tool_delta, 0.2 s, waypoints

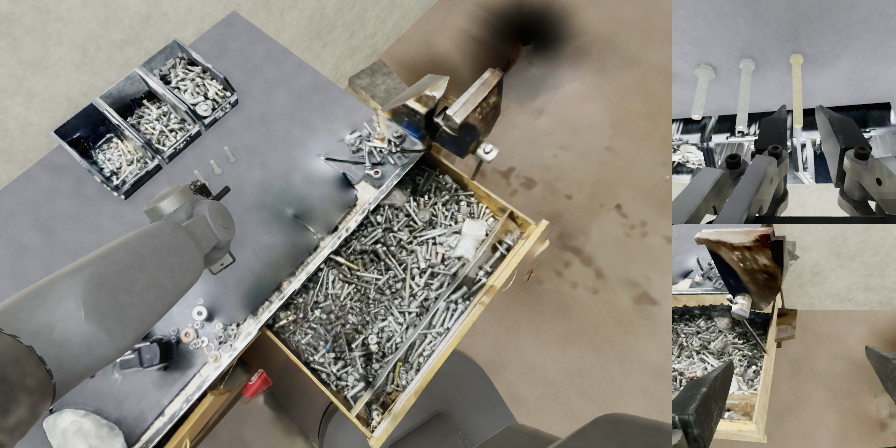R 565 486 346, -70 57 43, 53 1 85, 88. L -300 653 293, -40 75 53, -80 0 -60, 21. Camera 713, 0 94 33, 100 0 0

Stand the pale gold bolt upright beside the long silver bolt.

L490499456501500501515
